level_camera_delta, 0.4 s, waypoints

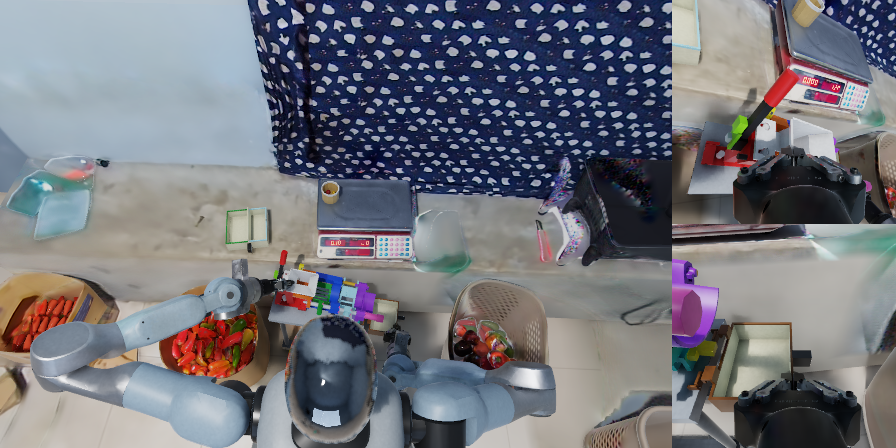R 218 1435 450, 11 71 70, 99 0 -16, 3. L -140 1193 512, 51 74 44, 85 -51 -13, 3. Camera 1334, 0 85 52, 100 0 0

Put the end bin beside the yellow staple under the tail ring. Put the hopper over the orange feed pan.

R500500500500500500497 L498508501500500500497
